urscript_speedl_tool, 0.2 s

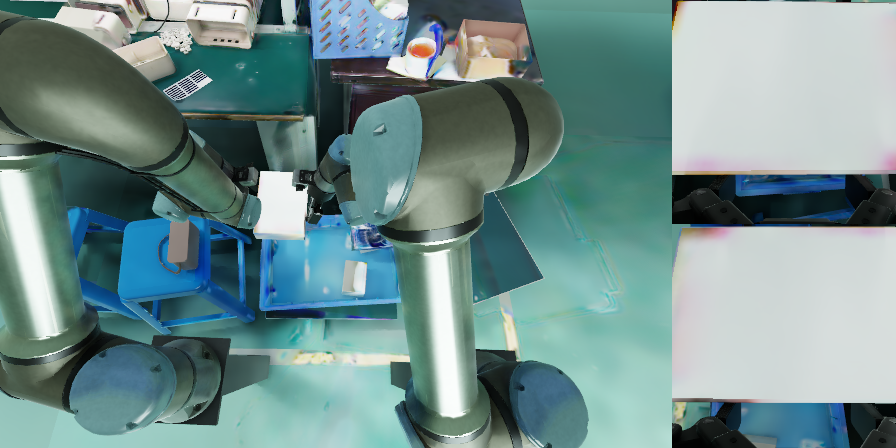R -62 887 420, -34 94 0, 1 1 100, 88. L -219 885 427, 34 94 -1, -2 0 -100, 88. Camera 1522, 2 92 38, 100 -2 0

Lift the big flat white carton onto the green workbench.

speedl(in_tool([0.022, 0.011, -0.051, 0.01, -0.01, 0.01]), a=5) # right
rq_move(0) # right
speedl(in_tool([0.015, -0.013, -0.054, 0.00, 0.00, 0.00]), a=5) # left
rq_move(0) # left
